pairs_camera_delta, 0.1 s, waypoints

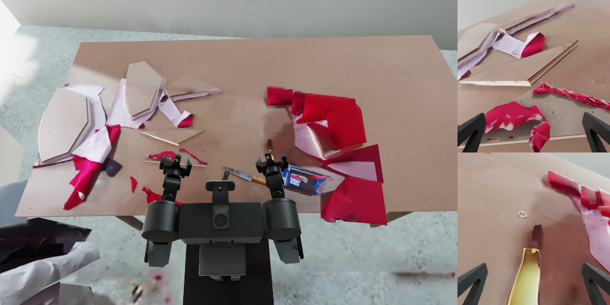R 207 21 1261, 1 -64 77, 94 -25 -22, 99. L -253 30 1257, 0 -66 75, 96 22 20, 99. Camera 1201, -2 -47 -88

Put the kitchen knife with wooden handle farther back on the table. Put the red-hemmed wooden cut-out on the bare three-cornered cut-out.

R: position x=-2 y=+1 z=-1 rotation rx=+0.0 ry=-0.9 rz=-2.6 | L: position x=-1 y=-2 z=-5
